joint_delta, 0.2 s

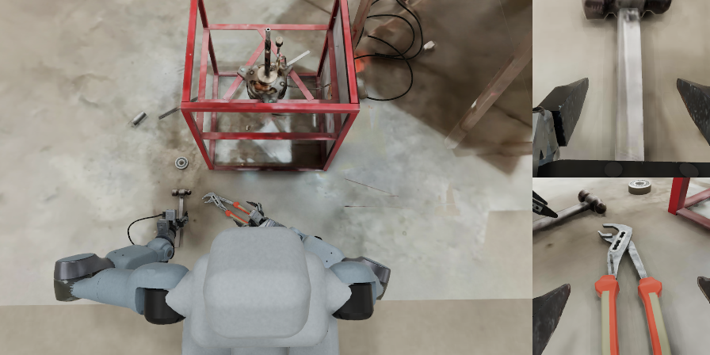R joints -58 63 -34 76 18 10 0, 328 93 86, 51 74 -44, 82 -57 0, 101. L joints 52 -27 52 -84 -76 -21 -22, 335 383 39, 66 -2 -75, -3 -100 1, 70. Camera 29 -9 1514, 31 -1 -95, -1 -100 1

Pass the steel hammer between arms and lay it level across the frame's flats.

R497500500497502496502500 L498484499525498498507499
